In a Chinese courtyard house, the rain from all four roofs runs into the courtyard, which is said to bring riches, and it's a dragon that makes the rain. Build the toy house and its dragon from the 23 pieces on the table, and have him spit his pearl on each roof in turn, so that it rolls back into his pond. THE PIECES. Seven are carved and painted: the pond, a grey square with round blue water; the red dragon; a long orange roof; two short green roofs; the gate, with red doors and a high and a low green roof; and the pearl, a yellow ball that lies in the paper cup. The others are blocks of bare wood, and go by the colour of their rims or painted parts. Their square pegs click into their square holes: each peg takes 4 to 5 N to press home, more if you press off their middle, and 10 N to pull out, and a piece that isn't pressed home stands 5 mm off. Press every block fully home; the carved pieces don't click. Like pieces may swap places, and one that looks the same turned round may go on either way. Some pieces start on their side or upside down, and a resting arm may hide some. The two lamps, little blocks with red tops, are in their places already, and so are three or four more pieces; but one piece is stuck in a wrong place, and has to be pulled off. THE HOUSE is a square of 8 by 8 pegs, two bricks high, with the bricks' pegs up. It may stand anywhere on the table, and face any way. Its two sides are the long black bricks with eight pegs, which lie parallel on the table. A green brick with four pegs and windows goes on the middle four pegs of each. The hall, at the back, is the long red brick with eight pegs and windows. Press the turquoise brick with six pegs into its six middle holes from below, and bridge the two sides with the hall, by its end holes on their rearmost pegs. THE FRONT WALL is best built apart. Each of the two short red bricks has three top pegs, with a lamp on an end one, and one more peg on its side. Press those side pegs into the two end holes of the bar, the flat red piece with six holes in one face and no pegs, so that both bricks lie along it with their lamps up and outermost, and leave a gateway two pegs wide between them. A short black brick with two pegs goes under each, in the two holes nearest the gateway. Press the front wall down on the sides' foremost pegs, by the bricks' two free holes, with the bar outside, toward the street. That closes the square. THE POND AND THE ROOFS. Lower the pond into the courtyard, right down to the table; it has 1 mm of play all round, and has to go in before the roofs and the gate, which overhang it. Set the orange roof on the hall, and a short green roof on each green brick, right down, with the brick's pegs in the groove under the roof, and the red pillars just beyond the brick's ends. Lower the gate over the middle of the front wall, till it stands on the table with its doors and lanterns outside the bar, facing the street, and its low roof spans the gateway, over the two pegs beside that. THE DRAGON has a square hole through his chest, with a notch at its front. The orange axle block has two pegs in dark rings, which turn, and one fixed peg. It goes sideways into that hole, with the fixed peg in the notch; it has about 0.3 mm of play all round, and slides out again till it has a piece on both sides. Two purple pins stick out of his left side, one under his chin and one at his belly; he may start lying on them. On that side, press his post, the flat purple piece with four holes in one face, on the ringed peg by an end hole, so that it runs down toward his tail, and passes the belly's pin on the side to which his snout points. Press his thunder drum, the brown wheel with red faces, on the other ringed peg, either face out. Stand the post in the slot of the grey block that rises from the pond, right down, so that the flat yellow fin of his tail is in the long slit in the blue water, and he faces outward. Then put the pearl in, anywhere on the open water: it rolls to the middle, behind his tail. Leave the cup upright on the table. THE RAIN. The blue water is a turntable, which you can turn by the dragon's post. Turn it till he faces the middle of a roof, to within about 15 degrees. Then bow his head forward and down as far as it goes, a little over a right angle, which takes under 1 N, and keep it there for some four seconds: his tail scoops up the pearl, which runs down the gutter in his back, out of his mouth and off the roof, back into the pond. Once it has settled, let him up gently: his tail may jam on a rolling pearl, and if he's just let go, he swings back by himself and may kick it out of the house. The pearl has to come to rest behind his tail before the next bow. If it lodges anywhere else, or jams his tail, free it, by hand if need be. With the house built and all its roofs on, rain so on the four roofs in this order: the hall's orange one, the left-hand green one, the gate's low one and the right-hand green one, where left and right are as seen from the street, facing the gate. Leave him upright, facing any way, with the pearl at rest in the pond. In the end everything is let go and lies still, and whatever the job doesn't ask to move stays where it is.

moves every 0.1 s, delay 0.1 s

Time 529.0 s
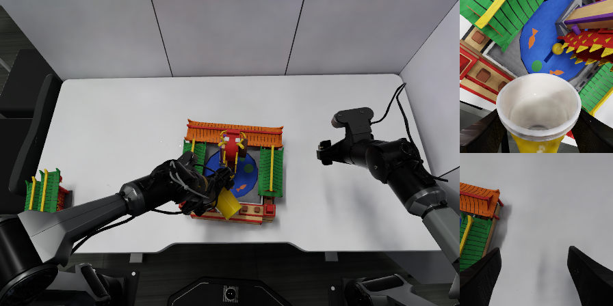C565 R562664331491585552599500516071 L492679307530593520574464556067

L506424512509502498500
L490421515510505502500
L475426519512508506500
L454453527512512515500
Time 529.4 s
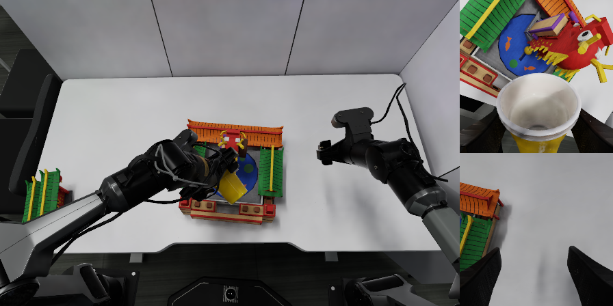C565 R562664331491585552599500516071 L491653311531591527578459548067

L438477535511515523500
L429507537507518528500
L426525537504519530500
L429537540501519527500
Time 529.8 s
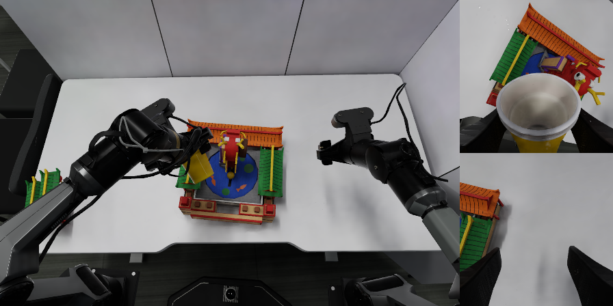C565 R562664331491585552599500516071 L471652322514594530592476532067

L432545542500519525500
L438546551502517519500
L445543559506516514500
L450538568512512508500
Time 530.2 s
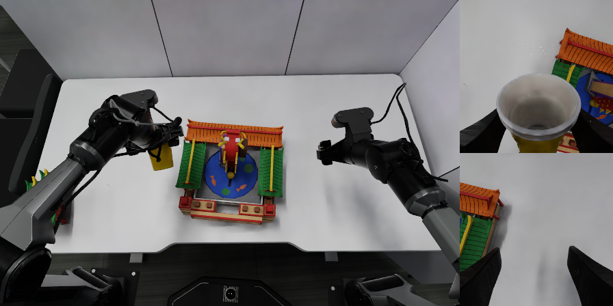C565 R562664331491585552599500516071 L450666336498596528599498515067

L454535572516510505500
L454529576520506503500
L455525577523503501500
L452517577527500500500
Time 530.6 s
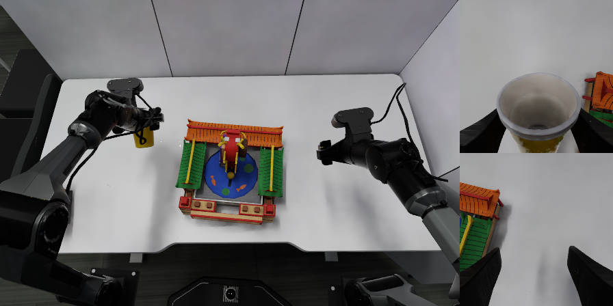C565 R562664331491585552599500516071 L434678359497590543600500508067

L450509578530497500500
L444501575532495501500
L440497572533493502500
L432495562533492504500
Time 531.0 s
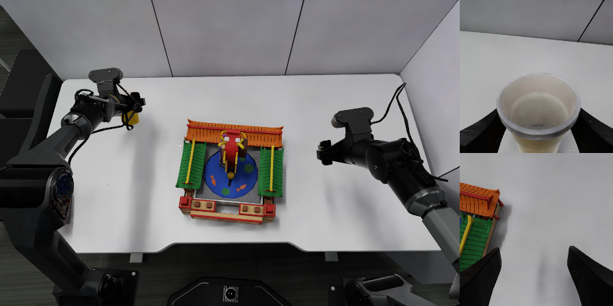C565 R562664331491585552599500516071 L416684382494574567599497513067

L427493554533490505500
L421494542533489508500
L417494533532488510500
L422500520529488511500
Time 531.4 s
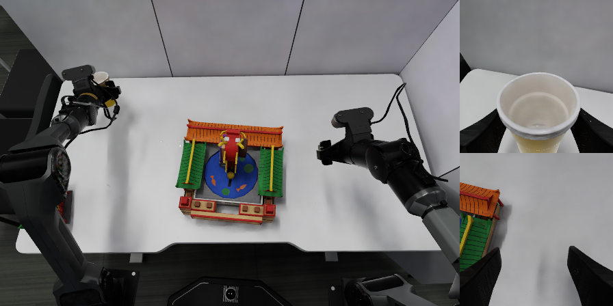C565 R562664331491585552599500516071 L391686397481549585597496524067

L428505511526488512500
L451510505519492510500
L470513502514495507500
L487511502509498504500
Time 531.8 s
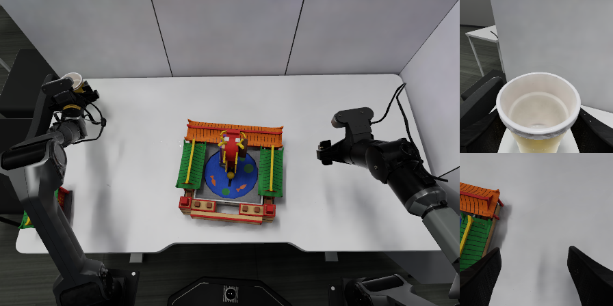C565 R562664331491585552599500516071 L371693399467530590594499535067

L495507503507499503500
L499499504506500502500
L499493504505500502500
L500490503505501502500
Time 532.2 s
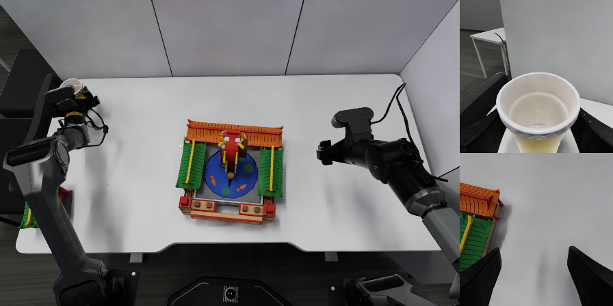C565 R562664331491585552599500516071 L371697399466528590594499535067

L500490503505501502500
L500490503505500502500
L500491503504500502500
L500491503504501502500
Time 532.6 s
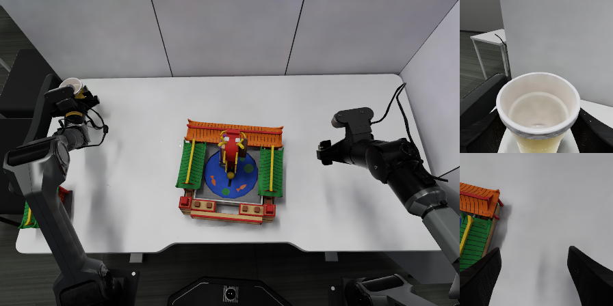C565 R562664331491585552599500516071 L370697399466527590593500536067

L501492503504501501500
L501492503504501501500
L501492503504501501500
L501492502504501501500
L501492502504501501500
L501492503504501501500
L501492503504501501500
L501492502504501501500
L501492502504501501500
L501492503504501501500
L501492502504501501500
L501492502504501501500
L501492503504501501500
L501492503504501501500
L501492502504501501500
L501492502504501501500
L501492502504501501500
L501492502504501501500
L501493502504501501500
L501496502503500501500
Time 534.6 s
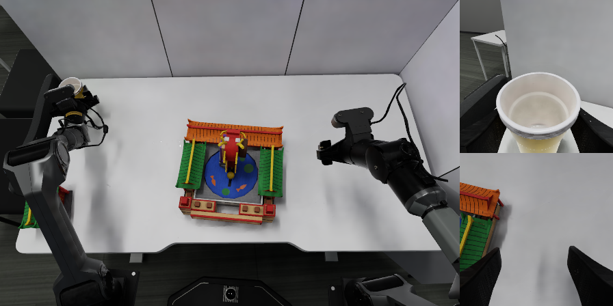C565 R562664331491585552599500516071 L370696399466526590594499535067

L501500502
L500503501
L501502501
L501499502
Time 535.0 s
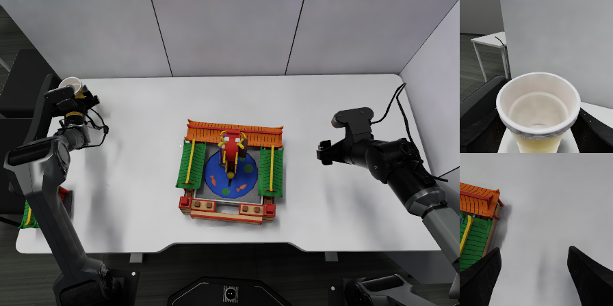C565 R562664331491585552599500516071 L370697399466525590594500535067

L501497502
L501497502
L501497502
L501497502
L501497502
L501498501
hold
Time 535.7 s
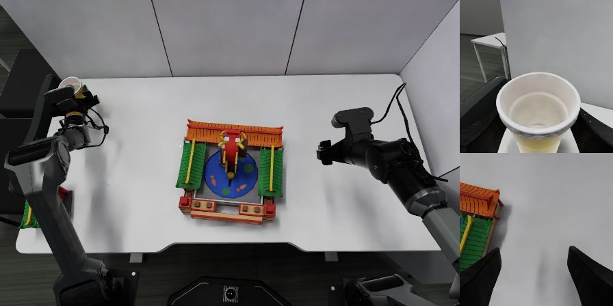C565 R562664331491585552599500516071 L370696400466524591594499535067

hold
hold
hold
L500501500500500500524
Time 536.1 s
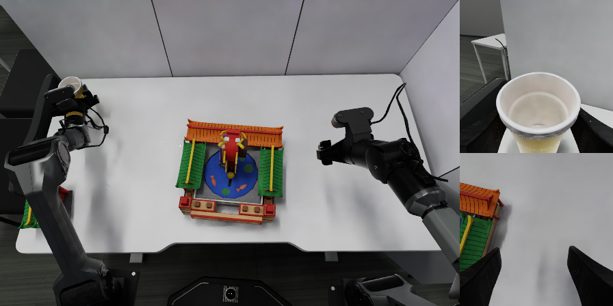C565 R562664331491585552599500516071 L370696400466524591594499535071

L500501500500500500524
L500500500500500500514
hold
hold
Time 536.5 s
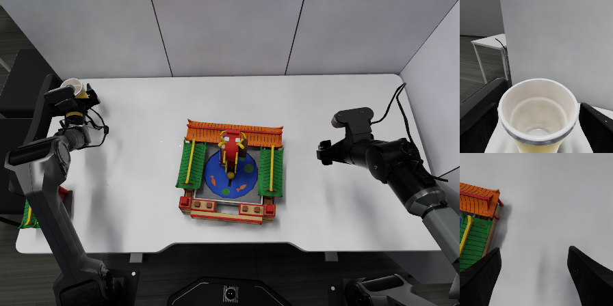C565 R562664331491585552599500516071 L370696400466524591594499535090

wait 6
L504498491
L507496482
L512492470
L515486462
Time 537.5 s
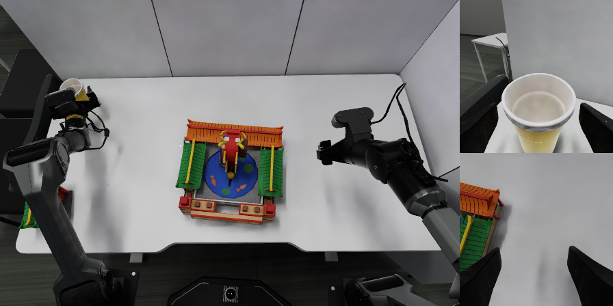C565 R562664331491585552599500516071 L372696395466525591593500535090

L511479456496499500500
L507475452492499500500
L499471442481498500500
L493472432471497499500
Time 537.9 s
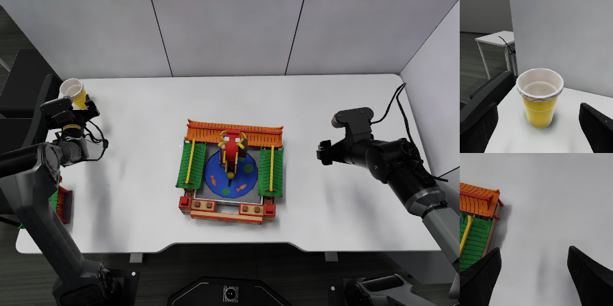C565 R562664331491585552599500516071 L375687380465531589593502536090

L492479421465497497500
L495485413462498496500
L498494407462499494500
L499498403462500493500
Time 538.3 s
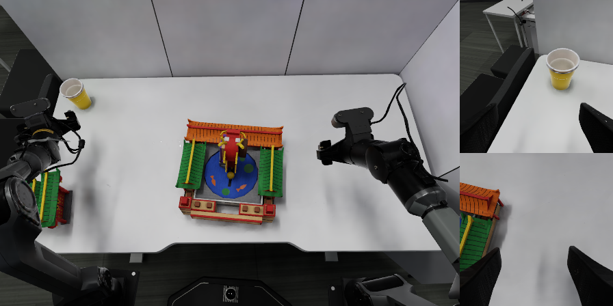C565 R562664331491585552599500516071 L371677355463561570592514536090

L502501401463502489500
L505501400465504486500
L513500405468507482500
L519497411472510480500
